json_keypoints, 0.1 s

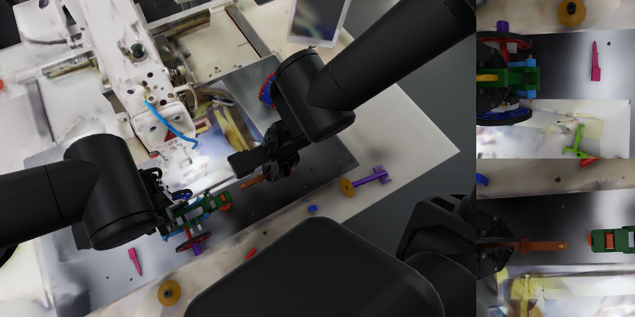R 313 -174 94, 2 6 -100, 100 -3 2, 12. L 313 110 118, 2 0 -100, 100 -1 2, 16. Camera 137 14 757, 35 -19 -92, -47 -88 0
{"right": {"points": [310.1, -181.4, 214.1, 297.1, -173.2, 94.0, 329.1, -174.3, 94.7]}, "left": {"points": [310.4, 110.1, 238.2, 331.2, 109.3, 118.6, 295.0, 109.7, 117.8]}}

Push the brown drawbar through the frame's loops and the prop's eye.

{"right": {"points": [310.3, -161.2, 207.7, 303.5, -154.9, 87.6, 323.5, -155.1, 88.1]}, "left": {"points": [310.4, 109.9, 238.3, 322.9, 109.3, 118.5, 302.9, 109.5, 118.1]}}
